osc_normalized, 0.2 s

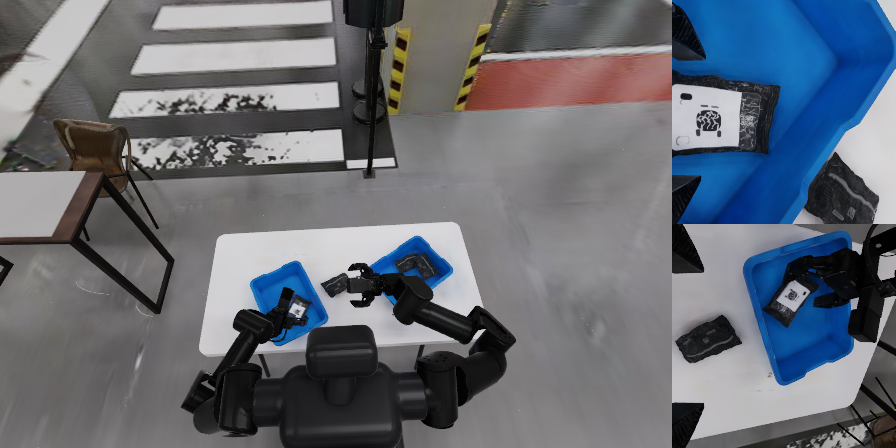R 423 -52 268, 35 54 -76, 91 0 42, 104. L 415 175 34, 47 -22 -86, -41 -91 1, 96. Camera -136 -9 1481, 57 -1 -82, -4 -100 -2

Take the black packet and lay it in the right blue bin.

[0.000, 0.000, 0.000, 0.000, 0.000, 0.000, -1.00, 0.000, 0.002, -0.033, 0.000, 0.000, 0.000, -0.84]
